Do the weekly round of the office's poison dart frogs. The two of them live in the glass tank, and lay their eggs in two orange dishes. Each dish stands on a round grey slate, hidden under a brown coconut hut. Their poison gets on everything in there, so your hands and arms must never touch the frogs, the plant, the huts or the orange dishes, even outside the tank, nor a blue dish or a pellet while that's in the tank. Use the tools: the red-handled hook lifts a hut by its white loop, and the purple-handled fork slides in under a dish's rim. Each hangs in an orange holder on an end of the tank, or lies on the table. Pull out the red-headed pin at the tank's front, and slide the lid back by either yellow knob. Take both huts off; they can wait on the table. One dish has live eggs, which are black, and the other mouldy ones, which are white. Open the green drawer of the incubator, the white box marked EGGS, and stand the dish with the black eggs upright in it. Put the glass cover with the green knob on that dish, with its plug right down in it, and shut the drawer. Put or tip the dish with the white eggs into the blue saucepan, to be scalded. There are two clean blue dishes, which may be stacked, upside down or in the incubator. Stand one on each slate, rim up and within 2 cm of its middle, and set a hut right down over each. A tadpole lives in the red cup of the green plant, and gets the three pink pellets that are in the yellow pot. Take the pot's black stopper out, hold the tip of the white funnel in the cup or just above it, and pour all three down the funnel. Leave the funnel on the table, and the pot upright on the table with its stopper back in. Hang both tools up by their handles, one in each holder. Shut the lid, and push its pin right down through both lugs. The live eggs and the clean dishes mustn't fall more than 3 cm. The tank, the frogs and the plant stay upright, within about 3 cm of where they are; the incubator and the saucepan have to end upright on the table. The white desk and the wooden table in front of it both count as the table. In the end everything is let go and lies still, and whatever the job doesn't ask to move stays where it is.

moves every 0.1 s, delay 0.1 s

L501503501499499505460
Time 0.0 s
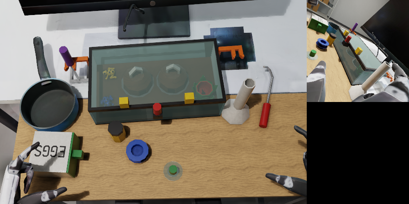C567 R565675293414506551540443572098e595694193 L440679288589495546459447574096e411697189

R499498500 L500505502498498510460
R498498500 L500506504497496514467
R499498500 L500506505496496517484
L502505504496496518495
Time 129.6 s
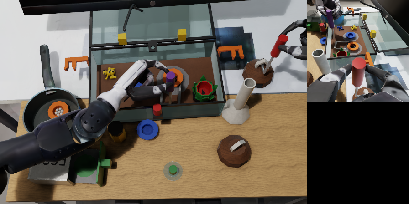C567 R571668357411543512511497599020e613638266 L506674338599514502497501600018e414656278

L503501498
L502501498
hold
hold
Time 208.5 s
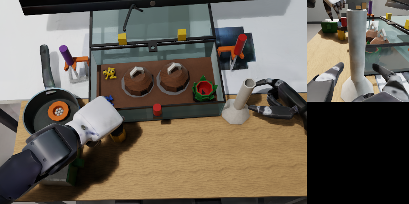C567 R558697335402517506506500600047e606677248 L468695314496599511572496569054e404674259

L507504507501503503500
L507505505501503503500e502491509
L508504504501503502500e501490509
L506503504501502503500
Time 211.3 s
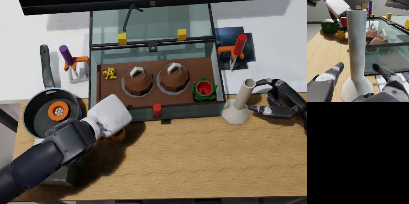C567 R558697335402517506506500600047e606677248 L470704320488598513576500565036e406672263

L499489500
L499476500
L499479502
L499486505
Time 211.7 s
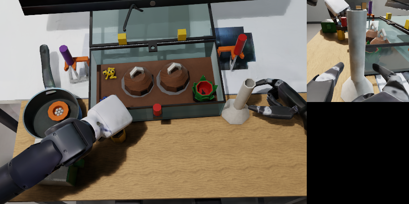C567 R558697335402517506506500600047e606677248 L471701319488599512576501565036e406671264

L499495502
L499497501
L499497501
L499497501
L499498500
hold
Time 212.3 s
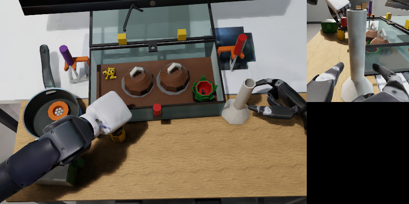C567 R558697335402517506506500600047e606677248 L471699319488598513576500565036e406669265

hold
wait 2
L495493490
L490488479
L485488472
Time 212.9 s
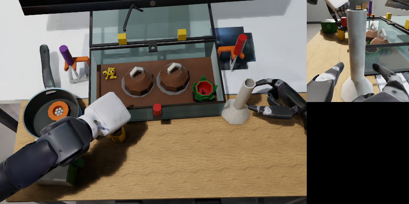C567 R558697335402517506506500600047e606677248 L470697317488598513576500565036e404669264

L482493467
L484496470e476490482
L484507471e477494478
L483516470
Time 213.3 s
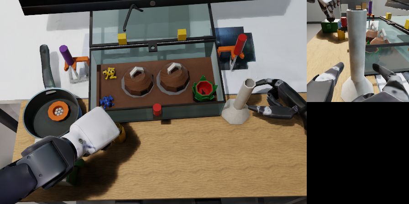C567 R558697335402517506506500600047e606677248 L464693306489598514576499565036e397667257

L486519472
L489527477
L492531483
L493533483
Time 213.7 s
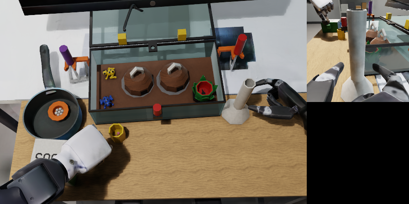C567 R558697335402517506506500600047e606677248 L460700298489598515576499565036e391668249

L495523488
L496519491
L498517494
L499517493e502512487
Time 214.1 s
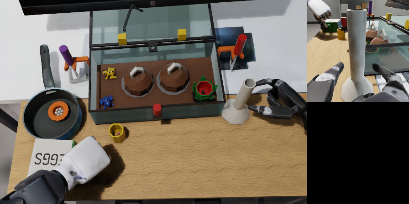C567 R558697335402517506506500600047e606677248 L458708294489598514576499566036e390672243

L500516493e502511488
L501510495
L501508498
L502508499
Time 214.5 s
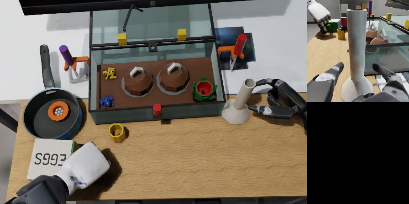C567 R558697335402517506506500600047e606677248 L457712292488598513575501566036e390674239

L502510499
L502510499
L502511498
L502508498
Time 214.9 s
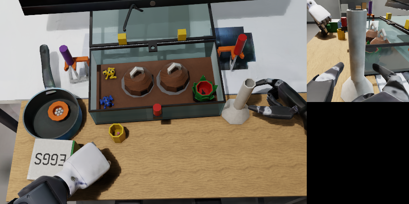C567 R558697335402517506506500600047e606677248 L457714293488598514575500566036e390675238

L502505498
L502502499
L502502499
L502502499
L502502499
L502502499
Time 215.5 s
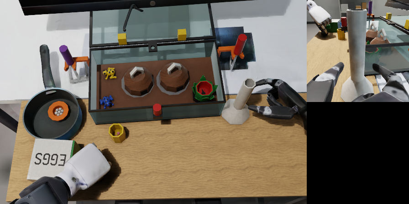C567 R558697335402517506506500600047e606677248 L457716293488598513575500566036e391676238

hold
hold
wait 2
L500500500500501499530
L500500500500501499530
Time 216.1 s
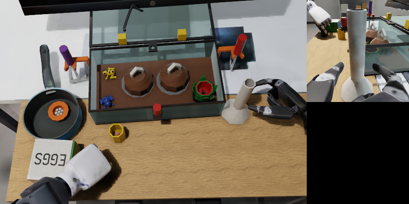C567 R558697335402517506506500600047e606677248 L458716293489598514576500565036e391676238

L498500500499500500522
L499500500499500500507
hold
hold
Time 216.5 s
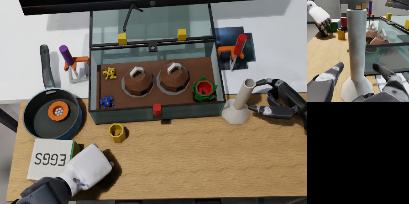C567 R558697335402517506506500600047e606677248 L458716292489599513576500565056e391676238

hold
hold
hold
L500483500501500500500
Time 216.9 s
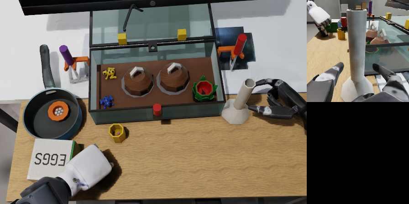C567 R558697335402517506506500600047e606677248 L458716292489599513576500565056e391676238

L501467500
L504459507511503501500
L506461512519506503500
L508466510520507503500
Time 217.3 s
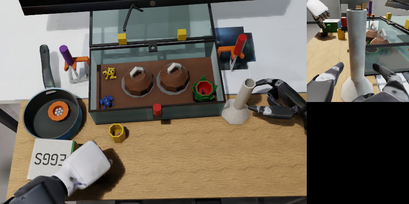C567 R558697335402517506506500600047e606677248 L459704294488596525579494561056e390673241

L508469508519507502500
L510472509519506502500
L511474509519506503500e507509501
L513484511518504505500
